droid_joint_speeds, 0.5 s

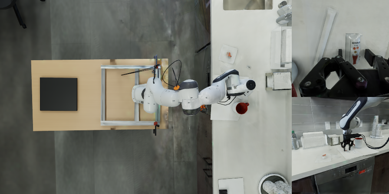R joints -8 27 16 -105 -11 132 15, 641 81 19, 0 0 -100, 3 100 0, 54. Camera -43 43 2008, 0 -3 -100, 100 2 0

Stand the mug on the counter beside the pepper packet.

[-0.04, -0.23, 0.05, 0.13, 0.10, -0.35, -0.08, 0.38]
